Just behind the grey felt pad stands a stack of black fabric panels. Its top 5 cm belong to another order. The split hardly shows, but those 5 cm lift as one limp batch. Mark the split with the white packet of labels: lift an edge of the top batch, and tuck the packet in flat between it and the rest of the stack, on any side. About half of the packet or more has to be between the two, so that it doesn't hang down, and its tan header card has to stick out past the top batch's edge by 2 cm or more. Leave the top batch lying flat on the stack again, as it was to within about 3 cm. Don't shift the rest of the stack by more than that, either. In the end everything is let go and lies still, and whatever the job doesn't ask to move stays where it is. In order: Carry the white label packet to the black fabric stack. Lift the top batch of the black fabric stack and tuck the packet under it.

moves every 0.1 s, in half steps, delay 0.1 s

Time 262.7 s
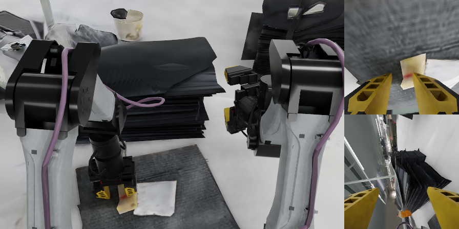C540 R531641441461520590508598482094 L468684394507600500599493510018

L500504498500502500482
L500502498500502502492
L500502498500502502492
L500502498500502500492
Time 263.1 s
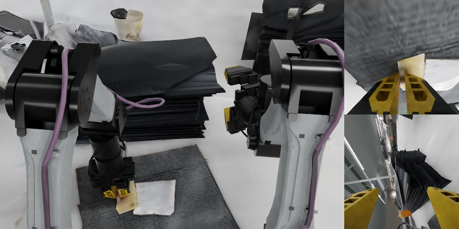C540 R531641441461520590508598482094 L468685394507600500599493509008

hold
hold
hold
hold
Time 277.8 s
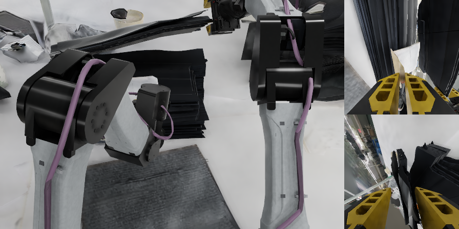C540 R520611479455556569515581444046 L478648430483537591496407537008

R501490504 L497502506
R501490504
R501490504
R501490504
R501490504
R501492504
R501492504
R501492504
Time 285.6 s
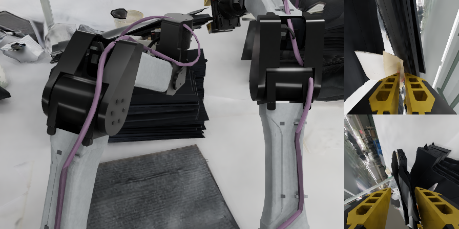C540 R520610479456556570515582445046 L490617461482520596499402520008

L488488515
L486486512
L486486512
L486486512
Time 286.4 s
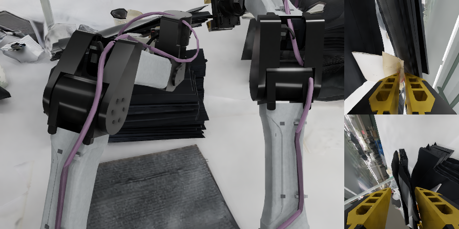C540 R520608480456554572514583446046 L490617462484521596499402521008

R499508496 L489492505
R499510496 L490494503
R499510496 L490494503
R499510496 L490494503
R499510494 L495504495
R499510494 L499514490
R499510496 L501526474
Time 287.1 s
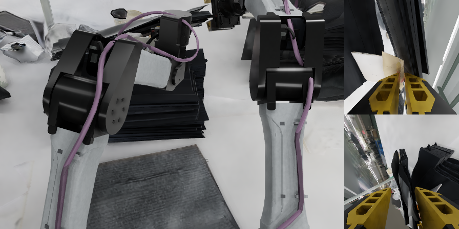C540 R520608480456554572514583446046 L490617463484521596499402522008

R499510496 L504536458
R499510496 L509550435
R496506497 L519552418
R494502499 L525520431
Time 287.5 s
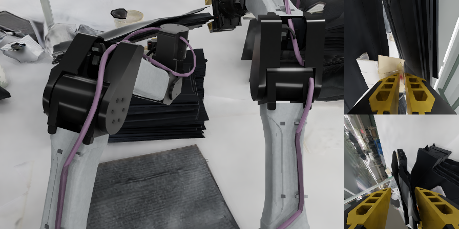C540 R520609480456555571516582446046 L486628457480524595500403524008

R494502499 L535500432509504495492
R494502499 L540494429513504494492
R494502499 L538502428511504493492
R496502499 L538522428507504493492
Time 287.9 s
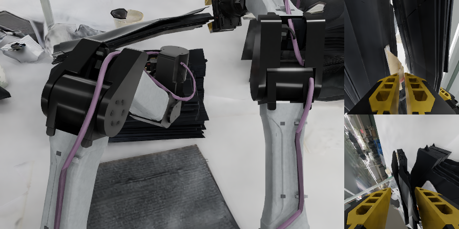C540 R520609480456555571516582446046 L487634448479523595501403524008

R494502499 L535526432509504493492
R496502499 L534524440507504493492
R496502499 L533528446507504495492
R496502499 L532530456507504495492
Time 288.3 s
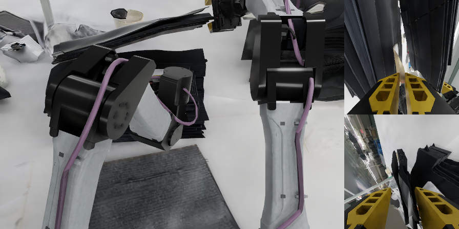C540 R521609480456555571516582446046 L489638442479521596500402521008

R496502499 L530542458503504496492
R496500501 L528552459
R496498501 L527540463498506498492
R496498501 L527532467498506498492
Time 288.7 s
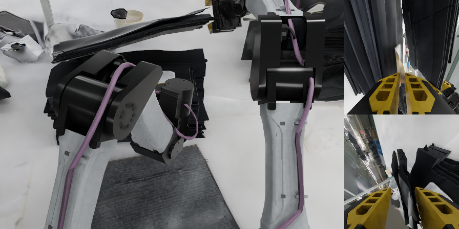C540 R521610480456556571515582445046 L489642439479519596499402519008

R496498501 L528530469498506498492
R496498501 L528534469496506499492
R496498501 L529540467494506499492
R496498501 L529542465494506499492
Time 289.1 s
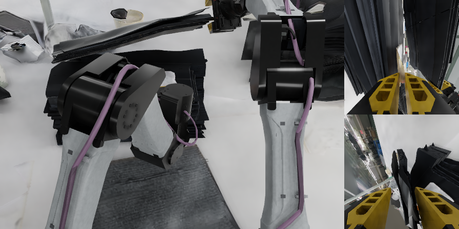C540 R521610480456556571515582445046 L489644439479518596498402518008

R496498501 L529540467496506499492
R496498501 L527536467496506501492
R496498501 L526528469494506501492
R496498501 L526522471494506501492
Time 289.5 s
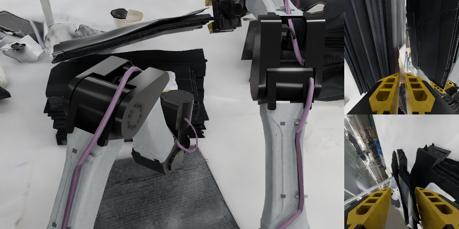C540 R521610480456556571515582445046 L489647438479518596498402517008

R496498501 L526518473494506501492
R496498501 L526518473496508501492
R496498501 L526518473494508501492
L523514477496506499492
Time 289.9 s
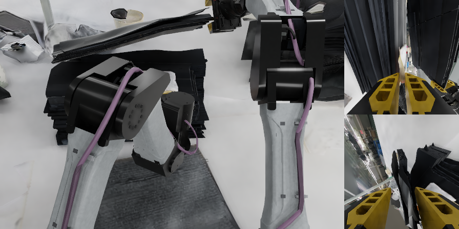C540 R521610480456556571515582445046 L490648437479518596498402518008

L516506488
L505502495
hold
hold
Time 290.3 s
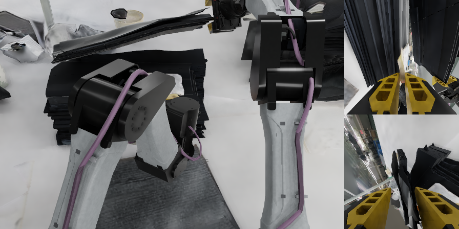C540 R521610480456556571515582445046 L493650435482520596498402520008

hold
hold
hold
hold
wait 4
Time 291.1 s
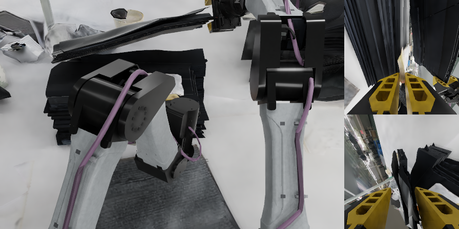C540 R520609480457555571515582445046 L493650434482520596498402520008

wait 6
R502512486 L501498494
R504524472500498500490 L502500488
R506544452500496502490 L502498484
R506558436 L506494485
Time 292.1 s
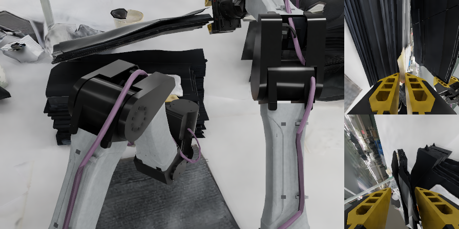C540 R521611479457554572515583446046 L492651433481521596499402521008

R501566430498494502490 L509488491
R497560429502490502490 L509486495
R491526448506488503490 L508486499
R487518450510486503490 L508486499
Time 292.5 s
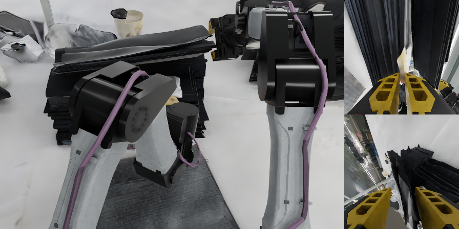C540 R523625470459558570513580441046 L492651432481521596499402521008

R485526446510482501490 L508486499
R485528446508482501490 L508488499
R486548440516480502490 L508490499
R484562435528478502490 L506494501
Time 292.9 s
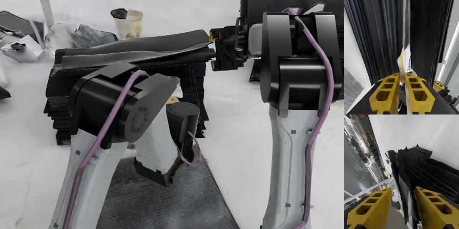C540 R523629466458552575510584447046 L493650432481520596499402520008

R483578433536478503490
R484586437540476501490
R483588443536476499490
R483598447533474498490
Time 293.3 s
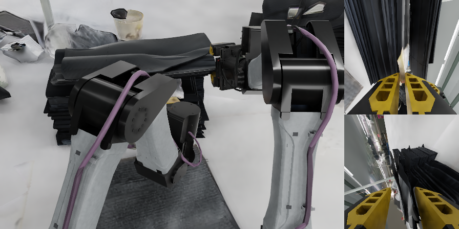C540 R523633461457534584508594466046 L493650432481520596498402520008

R484598453525476497490
R482598453517476496490
R480588453503478494490
R480582455493480493490
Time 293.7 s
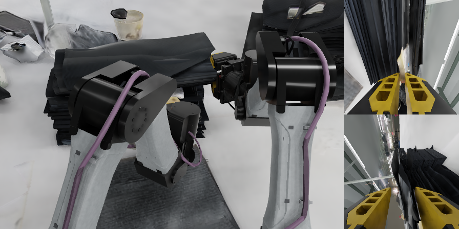C540 R524637460455514588507599488046 L493650432481520596498402520008

R480580453485482492540 L500500502500500500535
R480580455485482492540 L500500502500500500535
R480582455483482492540 L500500500500500500525
R484602455475486489511
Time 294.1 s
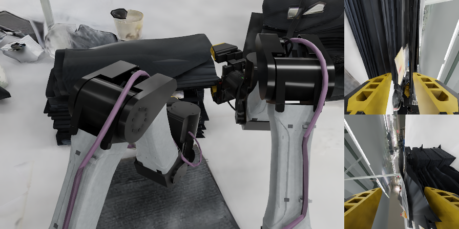C540 R523634460452507587505600494088 L493650432481520596498402520042

R487606458471490488506
R492600467471492488500
R497586477475496491500
R504574486477502493500
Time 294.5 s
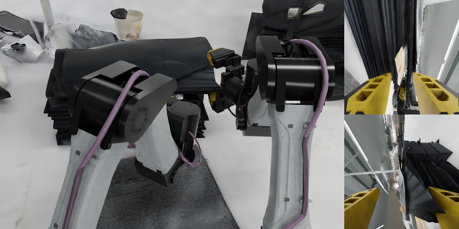C540 R521638456447510584508599493093 L493650432481520596498402520042

R506568489476504495500
R507552493478506497500
R506534499482504500500
R506526499486504500500
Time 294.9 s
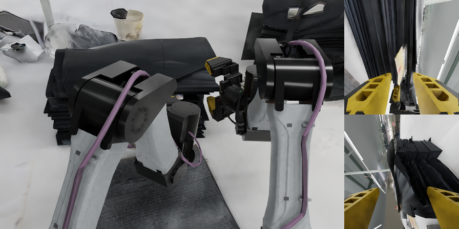C540 R521644454447516583511599488093 L493650432481520596498402520042

R506518501490504501500
R513506480494510501500 L505496474
R522498458498518502500 L509494449
R530486441500522500500 L504486424494502499500
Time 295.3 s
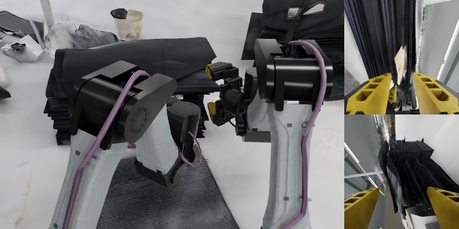C540 R522648453449521583511598482094 L493650430482520596498402520042

R534468440500526500500 L497478419490500499500
R537460450496524499500 L481466431480500497500
R533452464496522497500 L473468444474498499500
R531448476496518497500 L470484452467500502500
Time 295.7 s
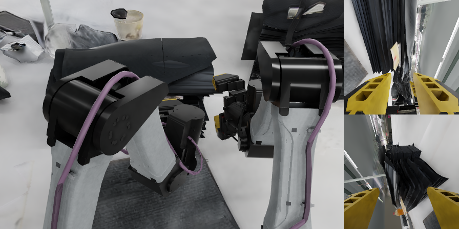C540 R526648441459527587511596475094 L494639419485522596494402521042

R528454484498516500500 L476512456465502505500
R526464483494514499500 L482544467466504510500
R524472483490514499500 L485560476470502512500
R522470483490512499500 L488560482476502511500
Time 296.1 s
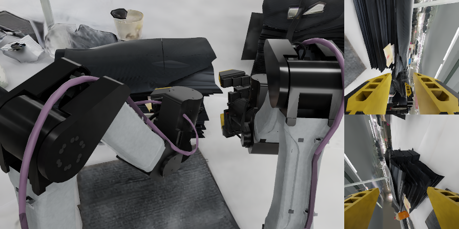C540 R529644439466531589511595471094 L493634415487530595493405529042

R522468487494510499500 L490548487483500510500
R520474487494510499500 L491540489487500506500
R520480487494508497500 L491534491489500507500
R518478484494508497500 L493530493489500505500
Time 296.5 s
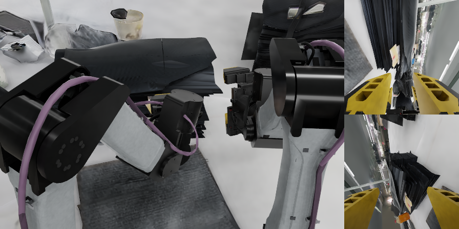C540 R532642437470536588511593466094 L492637414487534593495406533042

R516474486496508497500 L497524496493500505500
R513476492500506498500 L498516498
R509478495 L498512500
R506482497 L498504500
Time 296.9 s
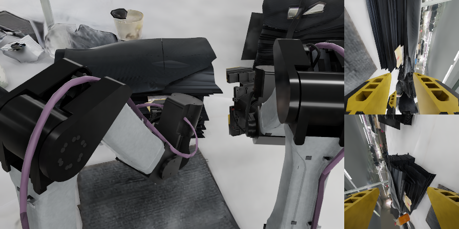C540 R533641436472539588511592463094 L492640413486536592497407536042

R506480499
R506478501
R506476501506502501500
R504478501506502501500
